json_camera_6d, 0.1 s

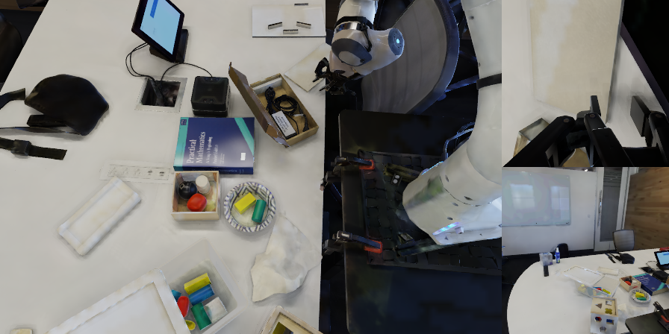R 244 -296 1142, -38 7 92, 63 74 21, 35. Camera 914, 0 -46 -89
{"arm": {"position": [0.244, -0.296, 1.142], "rotation": [0.672, -0.664, 0.328, 0.634, 0.744, 0.208], "gripper": 0.035}}

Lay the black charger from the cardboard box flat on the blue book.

{"arm": {"position": [0.242, -0.296, 1.145], "rotation": [0.677, -0.656, 0.335, 0.624, 0.752, 0.211], "gripper": 0.035}}
